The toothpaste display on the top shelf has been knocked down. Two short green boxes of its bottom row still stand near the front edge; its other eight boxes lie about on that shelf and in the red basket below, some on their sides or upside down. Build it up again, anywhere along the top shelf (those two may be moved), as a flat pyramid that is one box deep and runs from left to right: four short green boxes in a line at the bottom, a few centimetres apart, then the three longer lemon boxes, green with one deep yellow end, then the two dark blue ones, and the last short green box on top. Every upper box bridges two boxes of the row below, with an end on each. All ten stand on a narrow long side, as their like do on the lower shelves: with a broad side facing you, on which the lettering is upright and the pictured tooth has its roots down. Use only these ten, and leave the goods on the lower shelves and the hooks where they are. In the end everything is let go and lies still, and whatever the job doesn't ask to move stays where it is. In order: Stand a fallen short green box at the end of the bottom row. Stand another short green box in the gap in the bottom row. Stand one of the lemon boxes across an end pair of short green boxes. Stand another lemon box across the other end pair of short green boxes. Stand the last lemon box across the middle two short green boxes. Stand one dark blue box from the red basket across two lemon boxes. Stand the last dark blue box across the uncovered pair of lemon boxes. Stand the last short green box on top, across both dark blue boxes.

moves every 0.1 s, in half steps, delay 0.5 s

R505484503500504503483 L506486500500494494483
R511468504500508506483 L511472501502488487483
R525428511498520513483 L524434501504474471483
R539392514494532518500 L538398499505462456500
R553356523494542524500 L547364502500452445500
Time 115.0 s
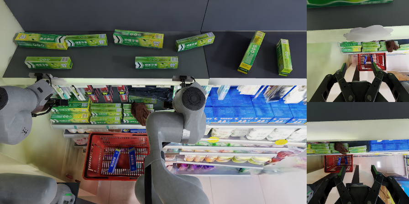C559 R530700362499589545600501500087e517651214 L393694363500587549600501499088e374652213

R560338533491548526500 L549344505496446440500
R564344563488554526500 L541346533486440441500
R568358592485558526500 L534356565476436441500
R565384626481562521500 L530376603465436446500
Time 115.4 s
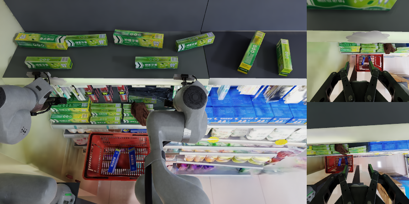C559 R531695363500589545600503496070e517650215 L395691364503586550600493506071e375652213

R562404650477564519500 L529394633454436450500
R543426671476564512500 L530416656448438455500
R528440681477564509500 L533430669447440459500
R512452684480564504500 L534442673448440460500
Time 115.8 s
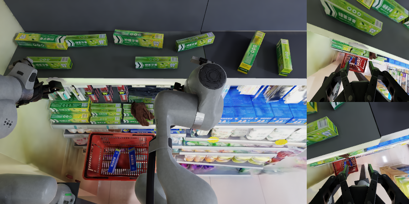C559 R541670366501590544594514469069e514642226 L402667364516583553586462535071e378648218

R508458682482564500500 L534448673450442463500
R512458674485564495500 L533462671453442466500
R513458670491564492500 L532472670456442469500
R515460653497558490500 L529484667458442473500
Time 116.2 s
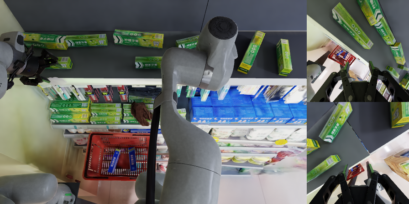C559 R548659387508593535579516441069e515629251 L405654381520589541559455567071e383634239

R513464636501552492500 L522492665462442477500
R513470602502540493500 L514496646469450485500
R510472573503530495500 L510496626476456487500
R505476543503518495500 L508492590485468492500
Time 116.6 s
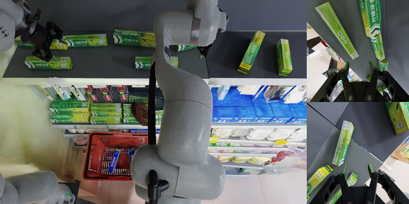C559 R547655411517596524557510418069e517625281 L409650404526593527528466590071e382626272

R501476520502512496500 L508488562490476495500
R500480506502508496500 L506486532494486500500
R500482500500506497500 L503484513497492503500
R500486500500506497500 L501486504498496504500
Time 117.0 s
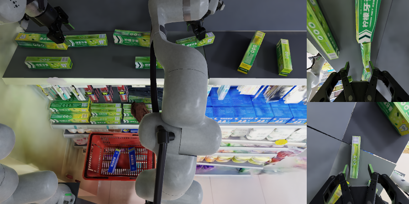C559 R549653427524595520540508409069e520629301 L412651423530594519502479598071e379628297

R500488500 L500488503
R500492503 L500492503
R498496504 L500496503
R501500504 L503498503
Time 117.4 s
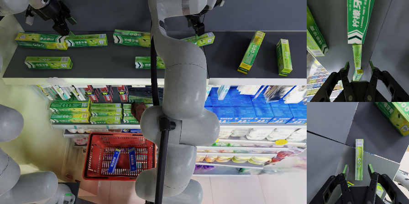C559 R549652431526595519536509407069e521631308 L413652433532593517491485598071e377633311

L503500503
hold
hold
hold
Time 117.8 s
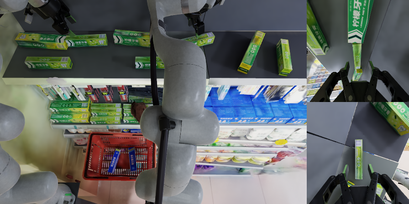C559 R549650431527594519534509406069e520632308 L413650433531594517490485598071e377634312

hold
hold
hold
hold
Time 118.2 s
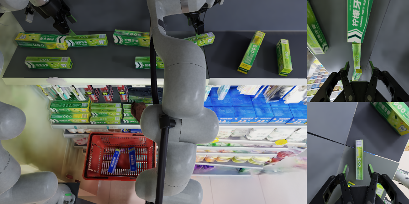C559 R549651431527594519534509406069e521632309 L414651433530594517490485598071e377634313

hold
R505514496498500501500 L503512497497500500500
R509526495494500502500 L507526496496502501500
R512556495488502505500 L510554497490502503500
R514580498482504507500 L514580498484504506500
R515592503484504506500 L513590500481504506500
R515592505487502506500 L514588501481504506500
R511576504492502506500 L508572501483504504500
R507558502 L506556500485504505500
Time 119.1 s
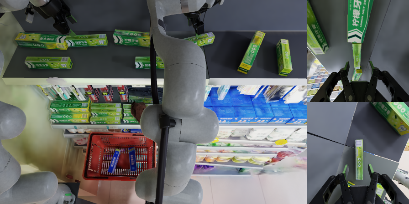C559 R549652431527595517534507406069e521632310 L414652433530594515490487599071e377635314

R503534500 L502532499491502502500
R500518497 L501512502
R499510496504500505500
R499506496504500505500 L500496500
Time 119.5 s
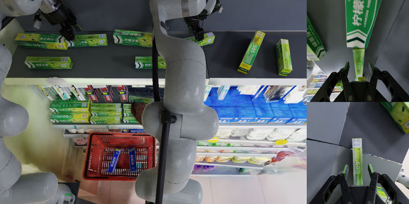C559 R552664431526596508532499405069e522634312 L416665433527596506493496600071e378636317

R498506494504500505460 L500496500500500500460
R498506494504500505460 L500498500500500500460
R496506493504500505460 L500500500500500500460
R495504491502500506460 L501502502500500500460
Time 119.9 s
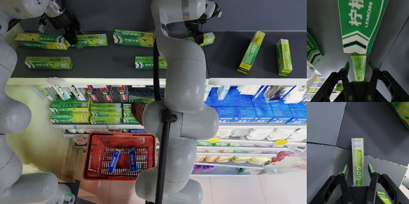C559 R552668432526596507532498405069e522634313 L416669433526597502494500600071e378638319

R494502492501500504464 L501502502500500500460
R495502494500500503468 L501502502500500500468
R497502500500500503468 L501502502500500500469
R497502503500500500468 L500502503500500500470
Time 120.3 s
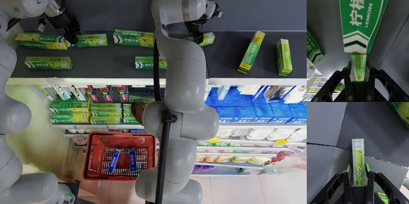C559 R553668432526596508532499405035e522634312 L416669432526597502494500600042e378638319

R498502504
R498502504
R498502504
R498502504
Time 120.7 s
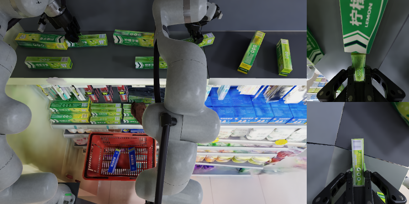C559 R552668431524597509532500405032e522633310 L416669432526597502494500600031e378638319

R498486507 L497484505504498499490
R496472508 L495464510509498498490
R497448503504504499490 L499442496513504497490
R499424496507506499490 L506424479517508496490
R520432462506516498490 L535436436512516498490
R540446429504524499490 L562452394507524499490
R562466387499532498490 L606472368502520499490
R576482354494538500490 L635488353496514498490
